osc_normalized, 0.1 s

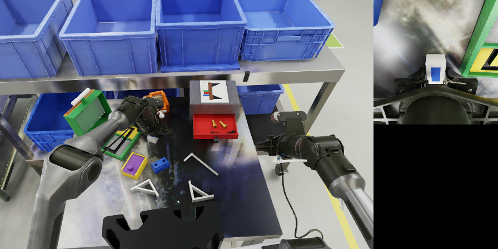R 270 -324 163, 64 -6 -77, 9 100 0, 34. L 475 28 22, 30 -17 -94, 49 87 0, 33. Camera -116 -6 739, 65 -9 -76, -14 -99 0

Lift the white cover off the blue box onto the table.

[0.099, 0.067, -0.012, 0.011, 0.002, 0.101, 0.21, -0.001, 0.002, 0.041, 0.000, 0.000, 0.000, -0.04]
